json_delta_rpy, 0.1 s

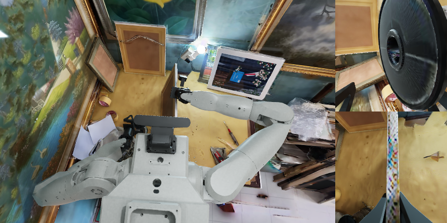R 571 -41 334, 63 25 -74, 5 -96 -28, 15. L 444 244 137, 92 0 -38, -38 -1 -92, 89. Camera -123 -29 1325, 49 3 -87, 7 -100 1

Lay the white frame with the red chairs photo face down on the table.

{"right": {"position": {"x": 2.1, "y": -12.2, "z": -2.2}, "rotation": {"roll": 2.3, "pitch": -0.1, "yaw": -0.2}, "grip": 0.00}}
